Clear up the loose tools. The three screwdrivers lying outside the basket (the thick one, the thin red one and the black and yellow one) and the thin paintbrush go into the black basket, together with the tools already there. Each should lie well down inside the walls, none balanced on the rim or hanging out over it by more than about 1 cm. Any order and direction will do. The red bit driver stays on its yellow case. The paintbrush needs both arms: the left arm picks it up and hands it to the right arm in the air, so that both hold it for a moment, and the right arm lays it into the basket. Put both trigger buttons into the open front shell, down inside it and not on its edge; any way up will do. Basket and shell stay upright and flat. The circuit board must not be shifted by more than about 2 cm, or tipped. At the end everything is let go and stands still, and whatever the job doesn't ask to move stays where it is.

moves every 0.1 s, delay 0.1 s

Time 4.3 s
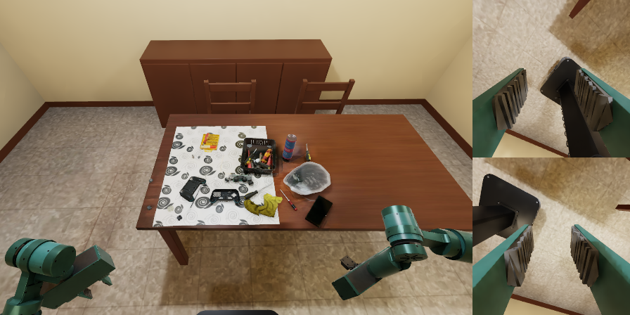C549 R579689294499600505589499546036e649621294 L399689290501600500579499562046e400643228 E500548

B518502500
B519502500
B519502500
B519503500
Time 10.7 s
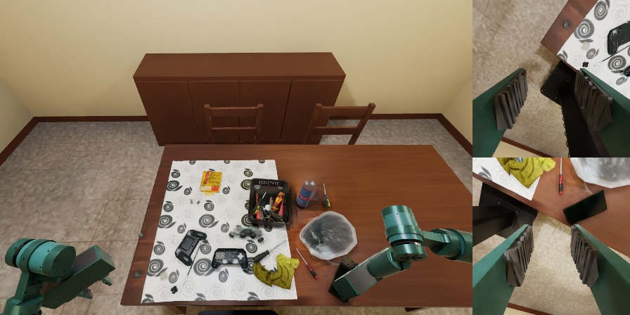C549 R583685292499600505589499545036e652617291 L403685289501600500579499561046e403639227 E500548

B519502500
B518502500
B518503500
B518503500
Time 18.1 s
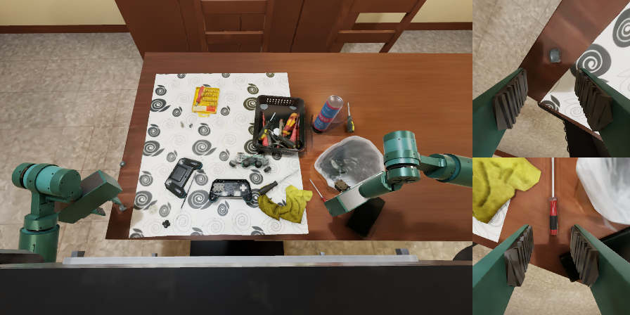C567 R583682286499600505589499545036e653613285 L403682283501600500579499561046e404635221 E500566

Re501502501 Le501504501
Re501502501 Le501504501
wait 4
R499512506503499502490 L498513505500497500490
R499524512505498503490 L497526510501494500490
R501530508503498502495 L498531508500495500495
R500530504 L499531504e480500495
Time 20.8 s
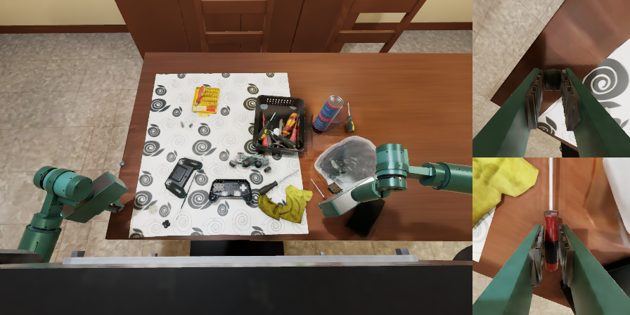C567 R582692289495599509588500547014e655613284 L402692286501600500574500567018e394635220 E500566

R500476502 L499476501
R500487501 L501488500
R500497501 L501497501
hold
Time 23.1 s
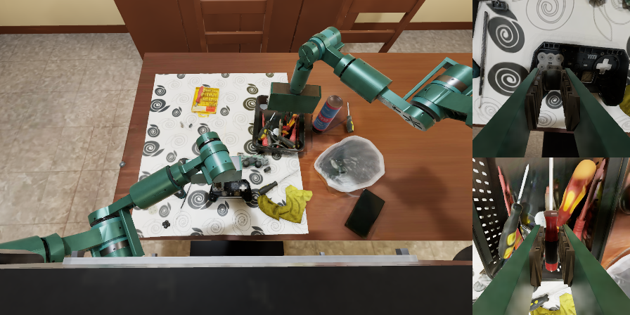C567 R547680365501600503599500488014e599598315 L491686304500600500600500505018e434625265 E500566

R495528504 L525519507500505500500
R497525500 L507524504
R499520500 L500522500e494500508
R499515500 L500517500e494499511
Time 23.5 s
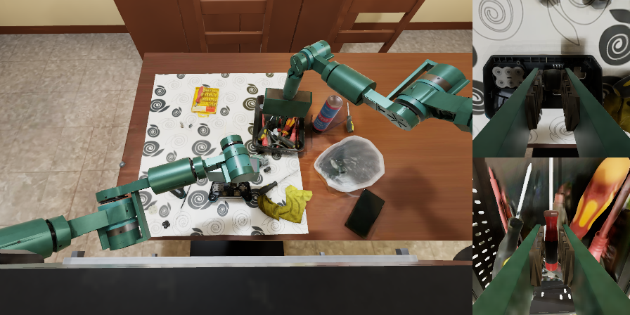C567 R546691366501600503599499487014e590597314 L501694305500600500600500499018e439619275 E500566

R499507500500500500514 L499508502500501500514
R499501500500500501508 L499502501500500500508
hold
Le497499505
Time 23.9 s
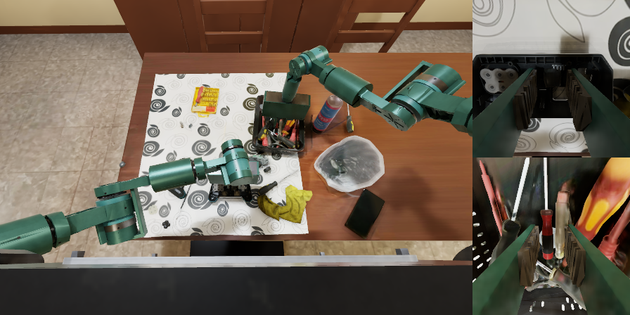C567 R545693367500600503599500487023e588596314 L501697306500600500600500498027e438619277 E500566

Le497499505
hold
hold
hold
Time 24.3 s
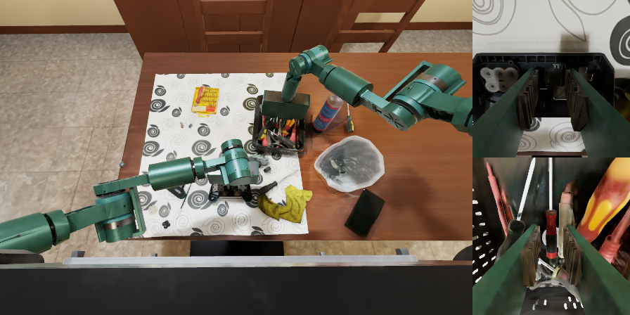C567 R544693367500600503599501487022e589597314 L501697305500600499600500498026e437619278 E500566

hold
R500486500 L500489499
R500471500 L500478500
R497467482497507500521 L492469497501502500500
R494469464493514501521 L483464494501503500500e480503515
R490486450490519502513 L467479487500505500500e466510512
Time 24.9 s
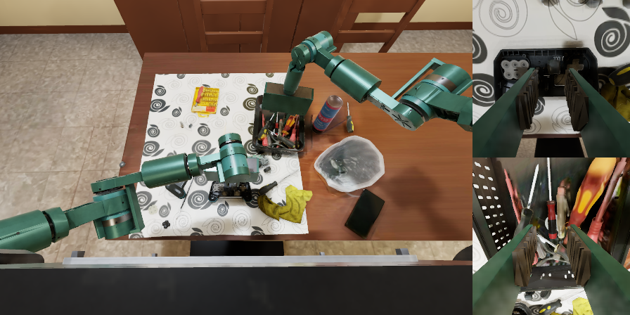C567 R543681362499600500598501479035e594599314 L499686304501600500600499496026e433619280 E500566

R488500442489523503500 L455493484500508501500
R487505438489523505500 L450501481499509501500
R487505439490523506500 L451501480500509501500
R487505439490523506500e511541460 L451501480500508501500
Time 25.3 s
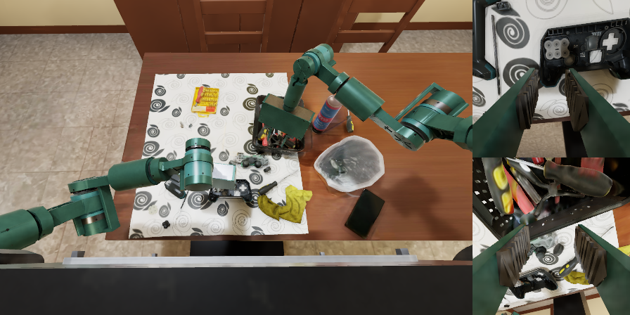C567 R538680338491599486585500448043e599610306 L482682298501600500599499485026e417625281 E500566

R486504438491523507500e510541453 L451502480500508500500
R487505440492523508500 L454502482500508500500
R488505441492521508500 L457501483500507501500
R491504456494516506500 L467501487500505501500
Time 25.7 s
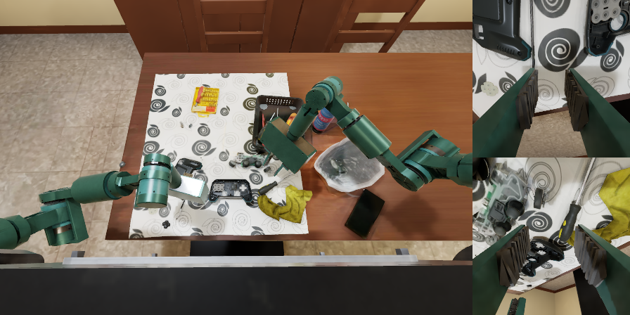C567 R532681313475595480563500422043e605625289 L462682290501600500596499473026e399630277 E500566

R494503469496511505500 L477501490499504500500
R497502486499505503500 L489501495
R499501496 L497501498
Re496502497
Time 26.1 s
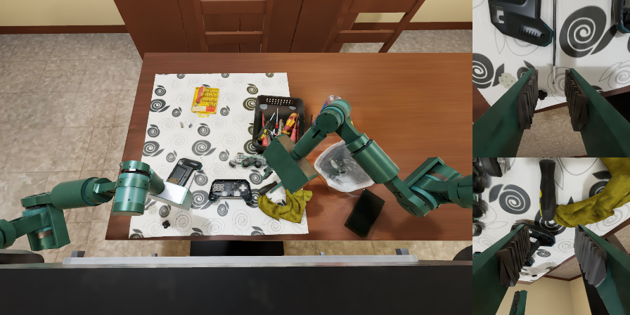C567 R530682301466592479552499414043e608631277 L454682287500600500595500469026e391631274 E500566

Re496502497
hold
hold
hold
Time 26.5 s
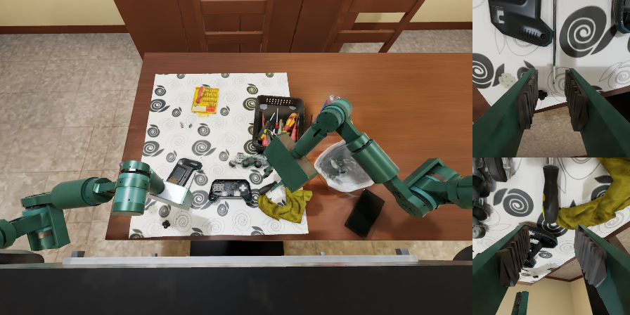C567 R530682303466592480551500414043e608631277 L454682287500600500595500469026e391631274 E500566

hold
R502513502500501499489 L502514500500499501492
R503525503500501499489 L503528500500499501492
R502529501500501499494 L502532500
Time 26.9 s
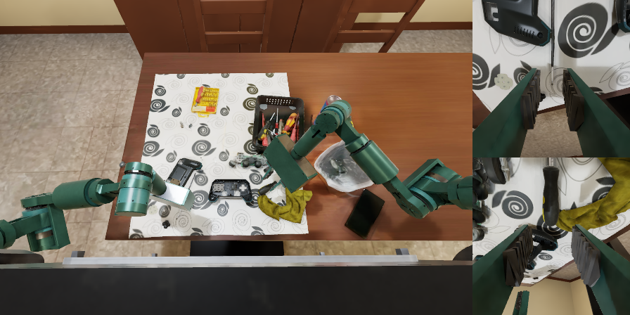C567 R530685303467592480551500414035e608631276 L455685287500600500595500469020e390631274 E500566

R501528500 L501531500
R501521500 L500524500
R500515500 L500517499
R500510500 L500511500
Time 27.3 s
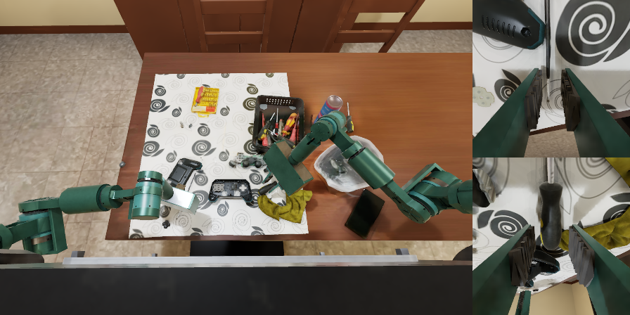C567 R531695304467592480550499413032e608632274 L456696286500600500595500470018e389632272 E500566

R500507499 L500508500
R500505499 L500506500
R500504500 L500505499
R500503500500500500468 L499503500500500500482
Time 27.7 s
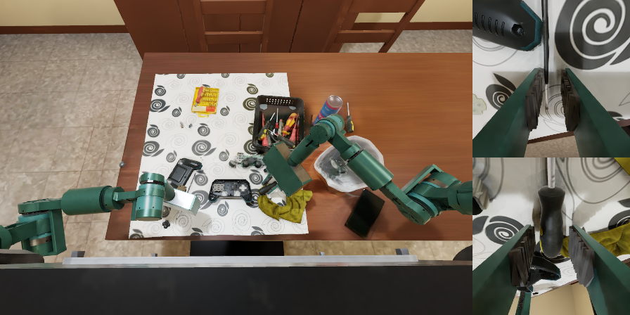C567 R531697304467592481550499413032e608633273 L456699286500600500595500470018e389632271 E500566

R500501500500500500468 L499501500500500500482
R500500500500500500475 L500501500500500500490
R500501500500500500475
R500501500500500500475
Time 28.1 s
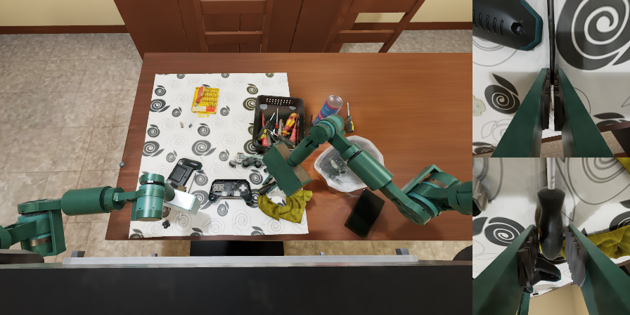C567 R531698304467592481550500413025e608633273 L456700286500600500595500470005e389632271 E500566

hold
R500493500 L500492500
R500486500 L500484500
R500478501 L500474500
R500471500 L500467500e509501500
R500474500 L501470500e510502499
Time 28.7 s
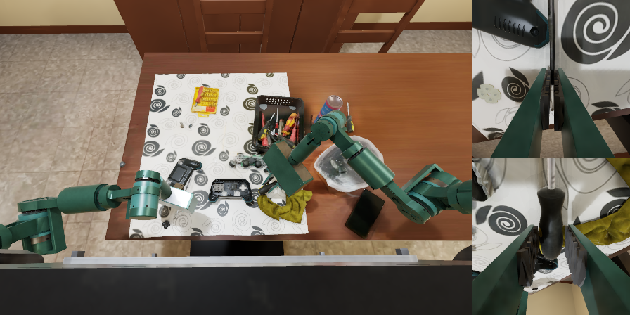C567 R531693303467592480550499413025e608632273 L454694287499600500595501470005e389632272 E500566

R500479501e494500501 L501475500
R500489501e495501499 L500487500
R499497500 L500497500
hold
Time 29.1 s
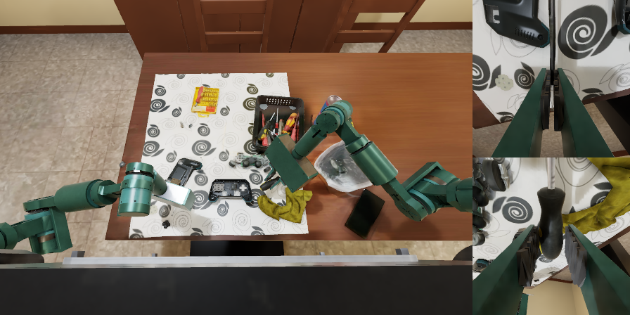C567 R531684303468593480550499413025e607631276 L455684287499600501595501469004e392632272 E500566

hold
R502494507500486500490 L502500502500503500496
R505488515500472500490 L503499503500505500496
R507485528501459500490 L505497506500508500496
R510485533501450499490 L506497507500510500496
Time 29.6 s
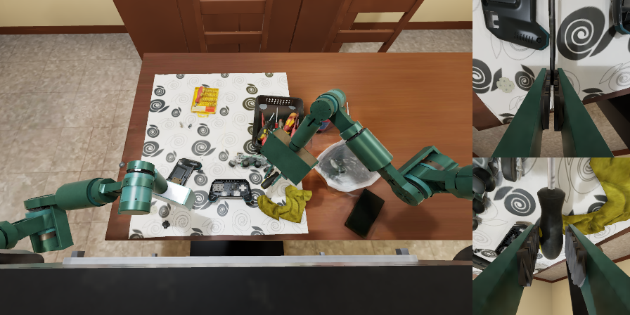C567 R532681307474592471574500432025e603626286 L455683288499600500594501465004e393631274 E500566

R510489538502448499490 L508496509500513500496
R510493540502447500490 L509495510500515500496
R511496540502448500490 L510494512500516500496
R510497541502448500490 L511494513500518500496
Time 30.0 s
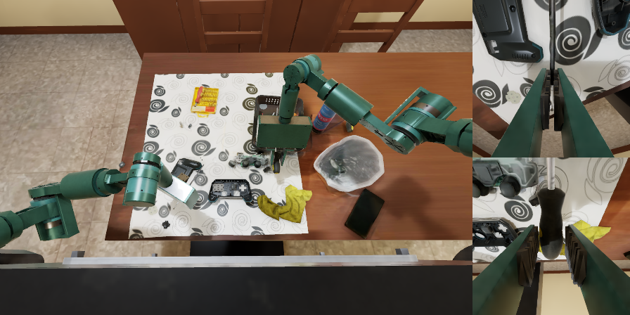C567 R538678322502593463600500506025e591606307 L459681292499600500584501446004e395628280 E500566

R510498540502448500490 L512494513500519500496
R509498541502448500490 L512494513500518500496
R509498540502447501490 L512493513501518500496
R509498540502447501490e484486498 L511493513501519499496
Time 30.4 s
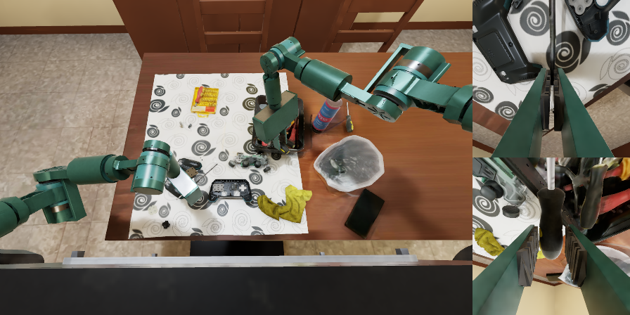C567 R542678339526594477565501576025e575588314 L463679297499600500566501425004e399624289 E500566

R510499540501448501490 L511494514500519499496
R510500540501448501490 L512494514500519500496
R510501540501448501490 L512493513500519500496e512490512
R513502539500448501490 L512493513500519500496e511490511
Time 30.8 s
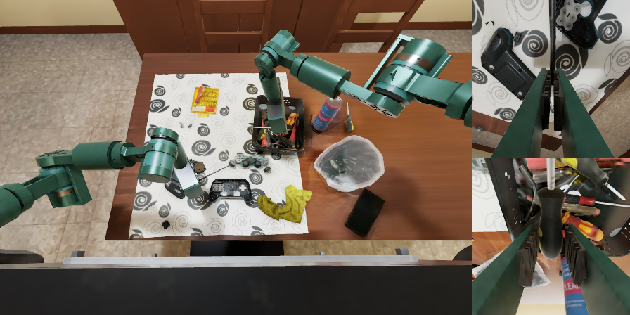C567 R546677356532595503490500599025e576586315 L468676302499600501542501409004e402619296 E500566

R512501539500448501490 L512494513500518500496
R513501540500448501490e544512508 L512493514500518500496
R512503537499449500490e542509506 L511493513500518500496
R511505534499451500490 L511494512500517500496
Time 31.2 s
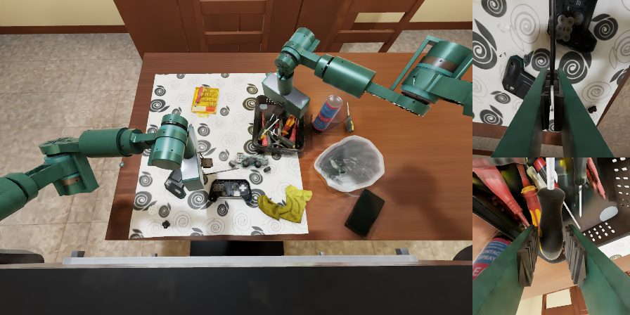C567 R550677373519595523421501561025e592591318 L473673308499600500515500401004e406614301 E500566

R507516523500469501490 L510495511500515500496
R506526514500487501490 L509495510500514500496
R502530505499495500490 L507496508500511500496
R500529501 L506497506500509500496
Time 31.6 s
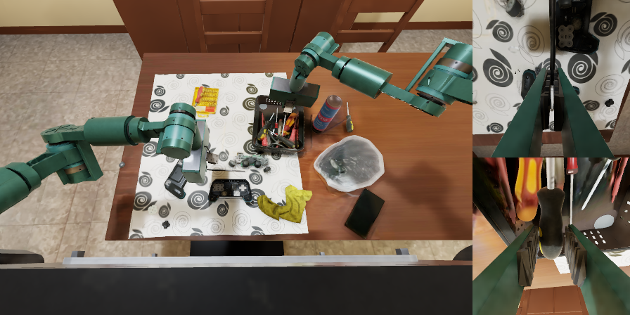C567 R554685382508596528403501526025e600593319 L477671312499600500493500400004e410609305 E500566

R498522499 L504498505500507500496
R499517499 L503498504500505500496
R499509500500500500514 L502499502
R500502500500500500508
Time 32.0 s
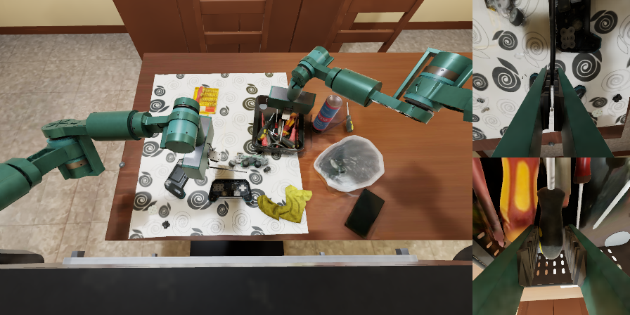C567 R553694381508596528403501525026e595595317 L478670314499600500484500401004e411607307 E500566

R500500500500500500505
hold
hold
hold
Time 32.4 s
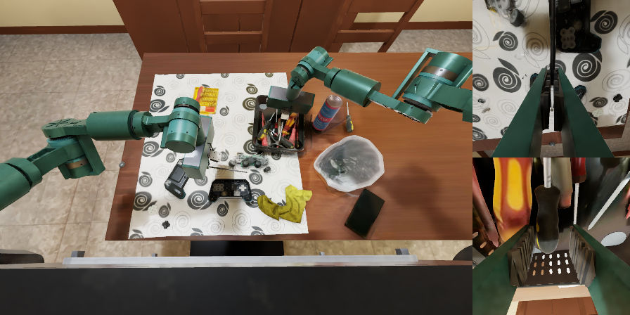C567 R552694382507596528403500525034e595595317 L478670314499600500483500401004e411606307 E500566

R500484500
R500469500
R493461486496509502500
R484460471492517503500
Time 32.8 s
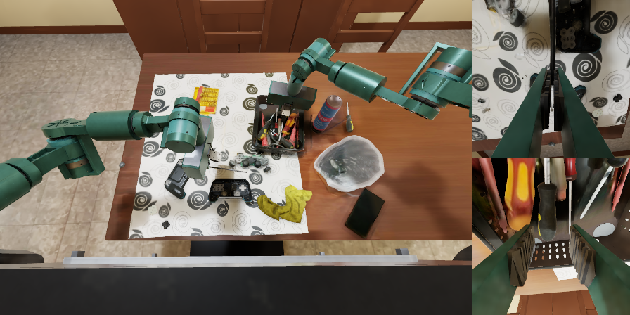C567 R552685380508596526404501528033e597593318 L479670314499600500483500401004e411606307 E500566

R475471458488524505500
R468482449486529508500
R465486446486530510500
R466487446487530512500
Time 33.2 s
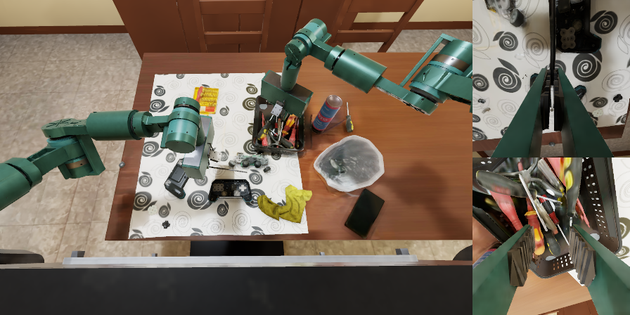C567 R542673362505600507422500562033e596592318 L479670314499600500483500401004e411606307 E500566

R466487446488530514500e509529485
R466488445490529514500e512535479
R468489446492530515500
R467488446493530516500
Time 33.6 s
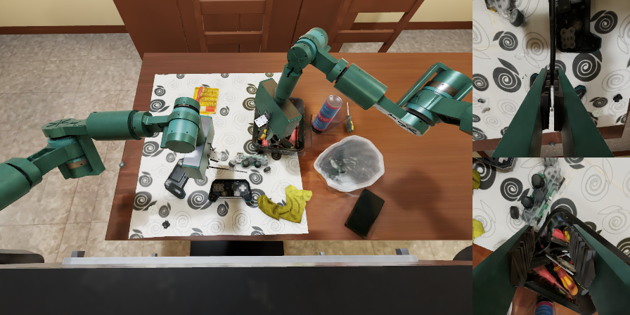C567 R526667339484598493458499591033e598603311 L479670314499600500483500401004e411606307 E500566

R468488446495530517500
R468488446498530517500
R471496456500526515500
R472503465501522513500
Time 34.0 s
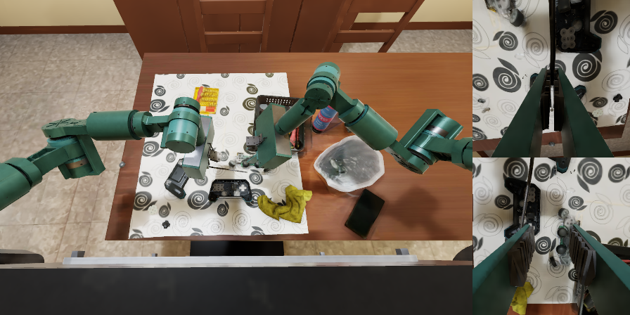C567 R513662317459591501502499600033e604619297 L479670314499600500483500401004e411606307 E500566

R478513480500512507500
R482519490
R485521499
R486521500
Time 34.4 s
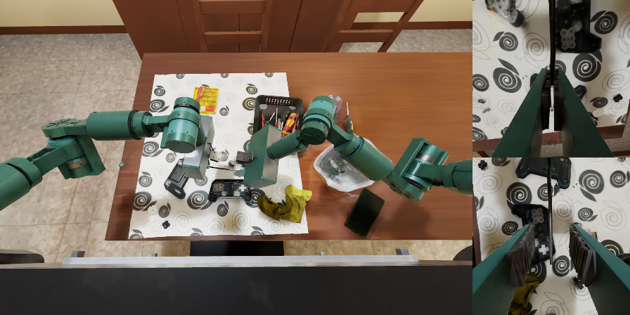C567 R504668310451587509517500598033e603627285 L479670314499600500483500401004e411606307 E500566

R492512501
R498503500
hold
hold
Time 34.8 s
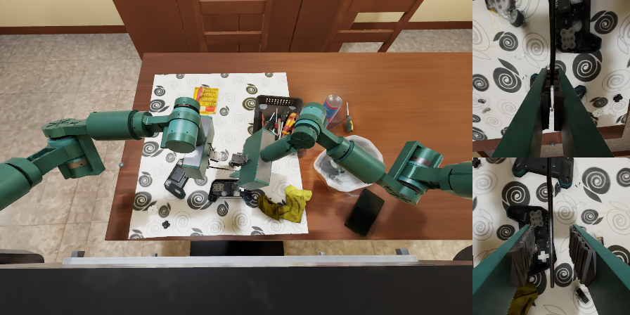C567 R501672310451587508518500598033e601627283 L479670314499600500483500401004e411606307 E500566

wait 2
R499500500500500500467
R500501500500500500467
R500501500500500500476
R500500500500500500487
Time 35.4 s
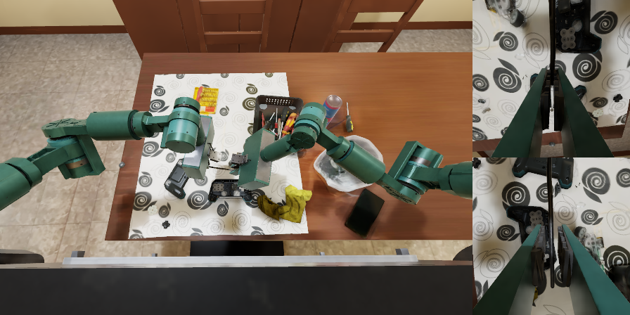C567 R501672310451587508517500599009e601627283 L479670314499600500483500401004e411606307 E500566

hold
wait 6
L500500500500500500540
L500500500500500500540
L500501500500500500534
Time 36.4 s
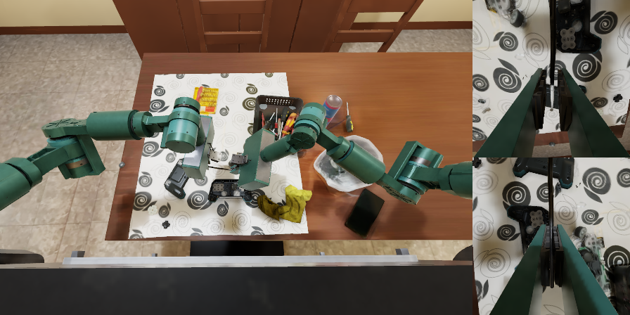C567 R501672310451587508517500598004e601627283 L479670314499600500483500401017e411606307 E500566

L500501500500500500523
L500500500500501500511
hold
hold
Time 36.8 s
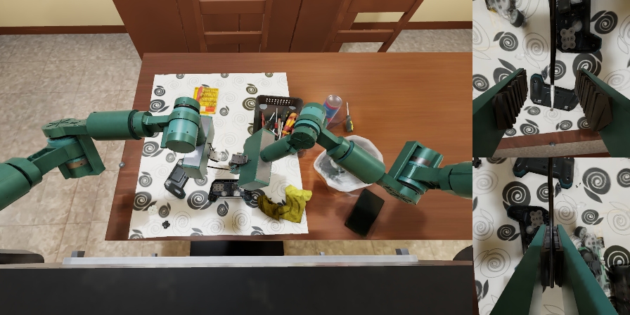C567 R501672310451587508517500598004e602627283 L479670314499600500483500401046e411606307 E500566

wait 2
R516501499 L491488501
R533501498 L482475503
R545505516499517497496 L462485507501483500500
R548506534499535496496 L444500510501466500500
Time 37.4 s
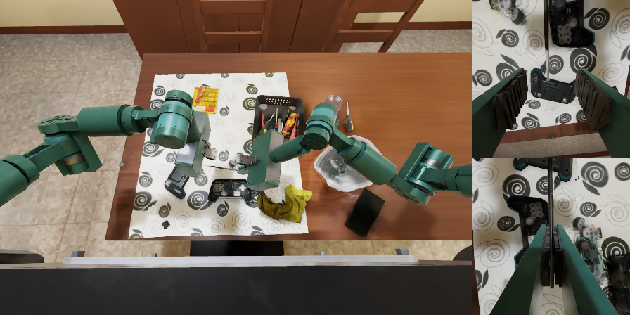C567 R510672311452587511522500597004e607628282 L474664314500600500487500401046e407606308 E500566

R543507547498543496496 L437511510500463500500
R538508553497546495496 L438515510500464500500
R534506555496547496496 L437517509499464500500e449520472
R533506555496548497496 L437517510499463500500e452517469
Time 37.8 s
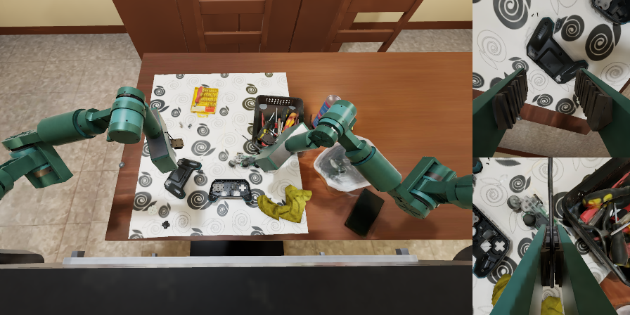C567 R528675331472591532576500564004e605631276 L449668319500600500540500408046e385612302 E500566

R533506555496548498496 L438517509500463500500
R533505554495547499496 L438516509500464501500
R524513540496534500496 L437516509500464501500
R514521526498522500496 L438516509500464500500
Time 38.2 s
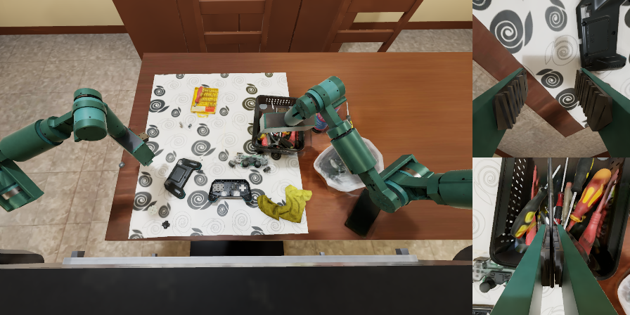C567 R542678354499593537600500501004e590627279 L423674323500600500582500443046e366617289 E500566

R506526512499511500496 L440516508500465500500
R501526503 L442515508500466500500
R500521500 L457511506500476500500e483502478
R500516499 L471508504500484500500e492503485
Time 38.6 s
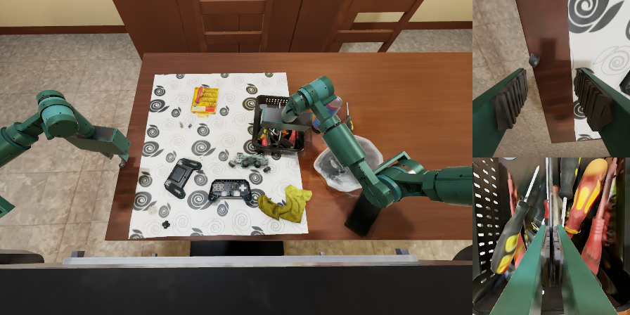C567 R544687359505594535599500487004e586626281 L399680327500600500599500489046e353617278 E500566

R500508500500500500514 L488505501500492500500
R501503500500500500510 L497502499
R501501500500500500505
hold
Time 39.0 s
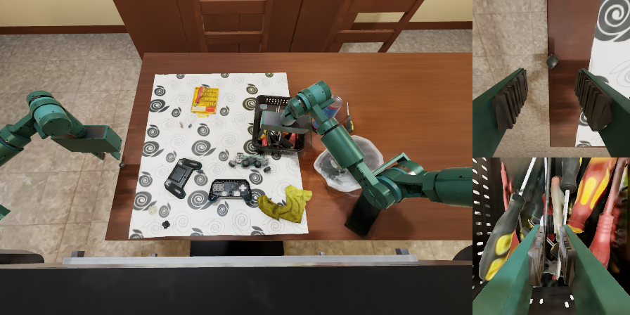C567 R544690359505594535599500487015e586626280 L394682327500600500600500500046e350617274 E500566

hold
hold
hold
hold
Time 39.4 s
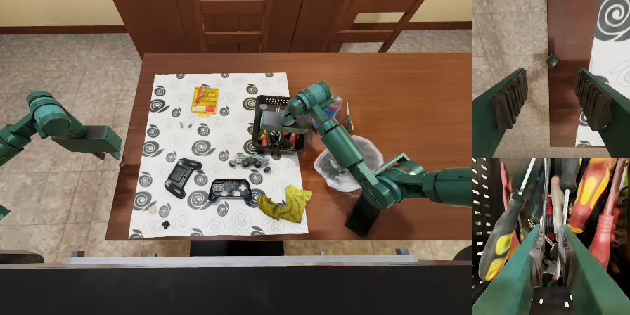C567 R544691359505594535599500487014e586626281 L394682327500600500600500500046e350617274 E500566

R500484500 L500500501500502500500
R500467500 L500500500499504500500
R505452501498500500534 L500500500500505500500
R511441502497500500534 L500500501500506500500
R521440504495500501525 L500501501500507500500
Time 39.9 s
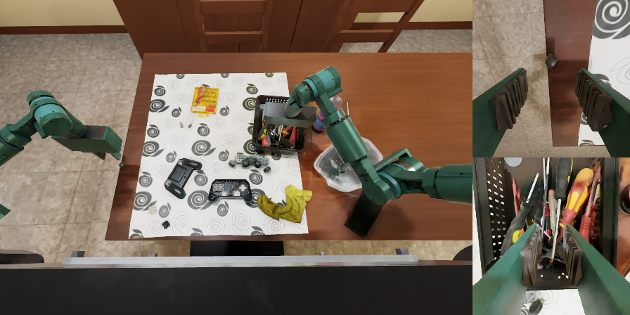C567 R545676358505595532599499487028e586624284 L394682327500600500600500494046e350617275 E500566

R529443505492500501514 L500500500500507500500
R537447507491500501500 L500500500500508500500
R541451507491499502500 L500500501500509500500
R551463508491500502500 L500500501500510500500
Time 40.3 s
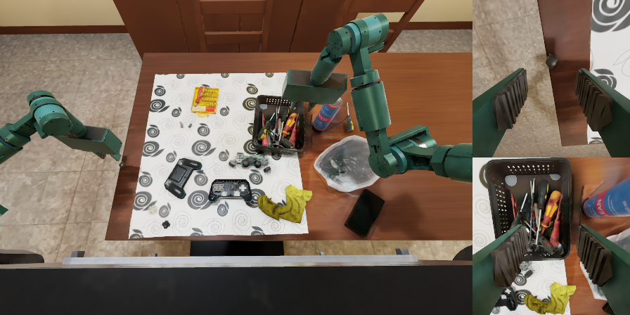C567 R556655359503598522599499487048e588617296 L394682327500600500599500485046e350616275 E500566

R558473509490500501500 L500500500500511500500
R562485509491500501500 L500501500500512500500
R564495509491501501500 L500501500499512500500
R566500508491501501500 L500500501499511500500
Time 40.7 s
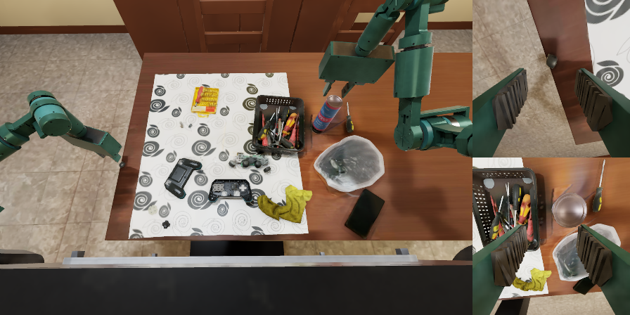C567 R582642364501600507599500488048e603609309 L394682327500600500595500467046e348614276 E500566

R566500508491500501500 L500500501500510500500
R562512507491500501500 L500500500500509500500
R559523507491500501500 L500500500500509500500
R541542504494500500500 L500500501500508500500
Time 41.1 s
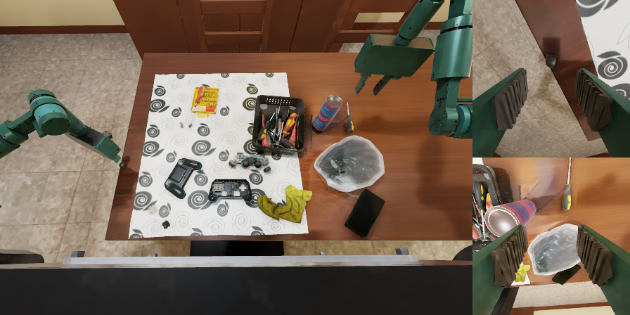C567 R609646367499600493599500489048e619605313 L394682327500600499589500454046e348613277 E500566

R525555503 L500500501500507500500
R511562500 L500500500500506500500
R505563499 L500501500500505500500
R501551499 L501501500500505500500
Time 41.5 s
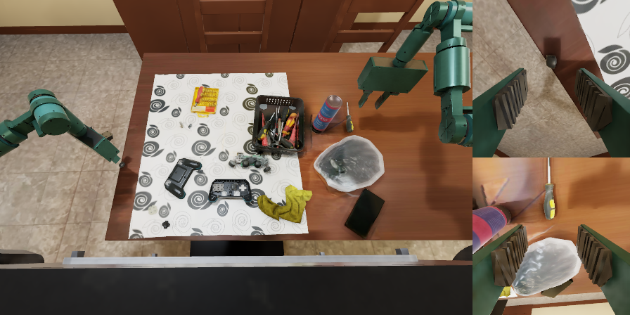C567 R619668369500599490599499488048e624607309 L394682327499600499584500446046e347612278 E500566

R500538499 L501500500500504500500
R500519500
R500505499
hold
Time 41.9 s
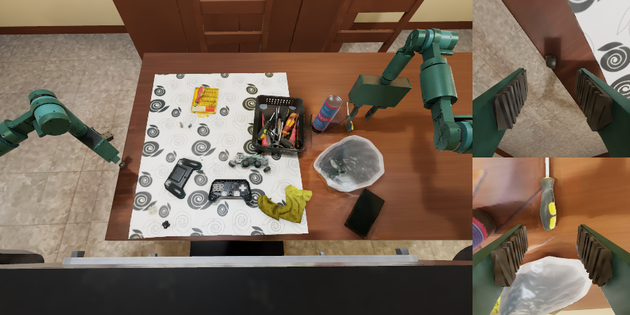C567 R620682368499599489599499488048e623610307 L394682327499600499582500443046e347612278 E500566

hold
hold
hold
R500513502500500501490 L500514501500499500490
R499525503501500501490 L500528501500498500490
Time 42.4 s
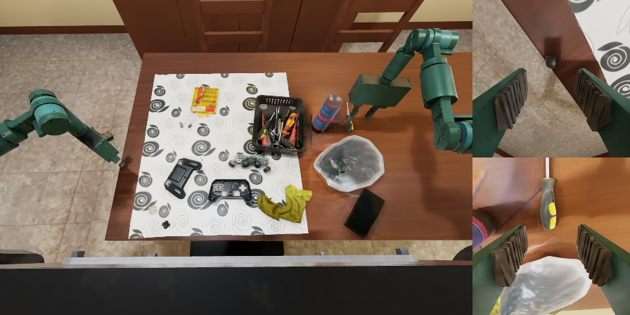C567 R620682368499599489599500488046e623610307 L394682328500600499582500443044e347612278 E500566

R498528503501501500495 L499532499500499500495
R499529500 L500531499
R500522500 L500524499
R500515501 L501517499
